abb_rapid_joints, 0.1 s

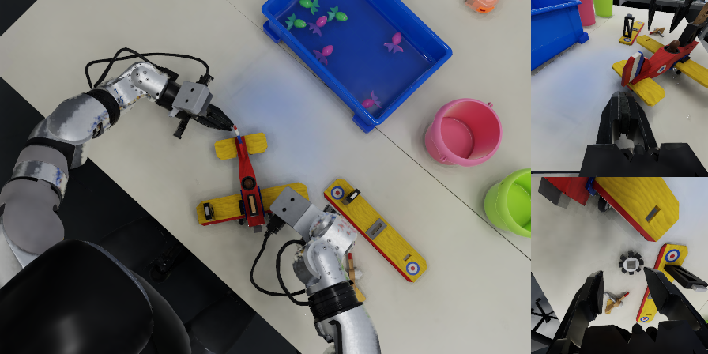R joints -67 -52 70 -11 4 56 61, 258 -125 52, -2 8 -100, 100 6 -2, 57. L joints -48 42 -70 61 -60 -37 -61, 303 115 39, 26 -88 -41, -96 -29 2, 0. Camera 192 -68 905, 10 8 -99, 65 -76 0
T_ROB_R: MoveAbsJ [-67.1,-51.6,70.0,-11.5,4.2,55.9,60.9], vmax, fine, tool0;
T_ROB_R: g_MoveTo 56.6;
T_ROB_L: MoveAbsJ [-48.1,42.0,-69.6,60.8,-60.3,-37.0,-61.5], vmax, fine, tool0;
T_ROB_L: g_MoveTo 0.0;

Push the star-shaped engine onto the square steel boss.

T_ROB_R: MoveAbsJ [-69.4,-49.9,72.8,-6.9,1.8,53.3,62.0], vmax, fine, tool0;
T_ROB_R: g_MoveTo 57.6;
T_ROB_L: MoveAbsJ [-48.1,42.0,-69.7,60.7,-60.3,-37.0,-61.4], vmax, fine, tool0;
